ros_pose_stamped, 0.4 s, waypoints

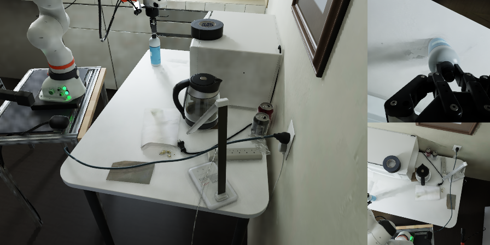R 431 339 193, -1 1 -100, -9 100 1, 28. Camera 497 -1176 795, 5 76 -64, 100 -7 0
pose: {position: {x: 0.4306, y: 0.3395, z: 0.1927}, orientation: {x: 0.045, y: -0.999, z: -0.004, w: 0.004}}
gripper: {position: 0.0279}

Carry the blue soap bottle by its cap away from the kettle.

pose: {position: {x: 0.4305, y: 0.3371, z: 0.2225}, orientation: {x: 0.045, y: -0.999, z: -0.004, w: 0.003}}
gripper: {position: 0.0702}
